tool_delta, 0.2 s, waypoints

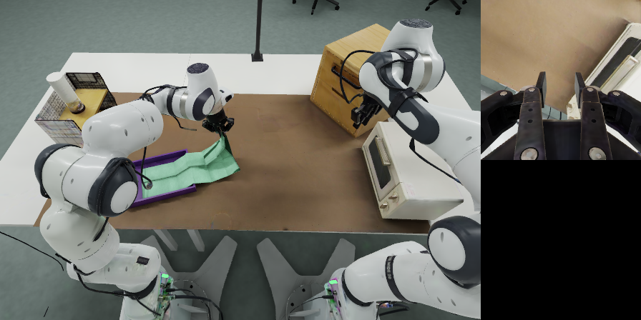R 408 670 607, 0 100 0, 87 0 49, 33. L -85 838 705, 15 99 4, 99 -15 -6, 12. Camera 1008, -1 83 56, 100 1 0

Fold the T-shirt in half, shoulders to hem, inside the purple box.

R500500500 L473453453483506500488
